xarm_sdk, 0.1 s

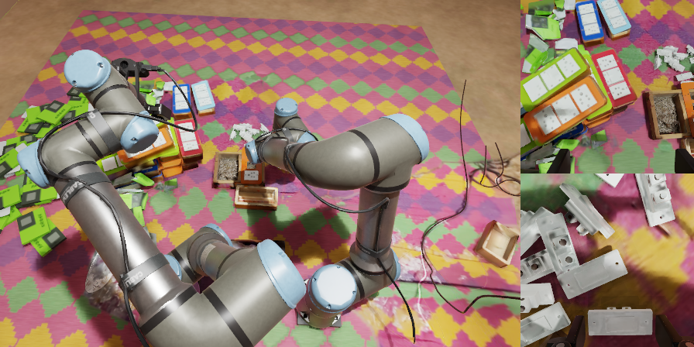R 539 -89 37, 1 0 -100, -70 -72 0, 63. L 379 294 430, 48 -1 -88, -1 -100 1, 88. Camera -198 -32 1062, 55 1 -84, 5 -100 2
right.set_servo_cartesian([538.8, -88.9, 36.8, -179.8, -0.2, -44.1])
right.set_gripper_position(608)
left.set_servo_cartesian([379.3, 293.9, 430.2, 179.6, -28.6, -0.6])
left.set_gripper_position(850)

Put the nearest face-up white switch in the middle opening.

right.set_servo_cartesian([537.6, -89.0, 32.8, -180.0, -0.1, -44.1])
right.set_gripper_position(607)
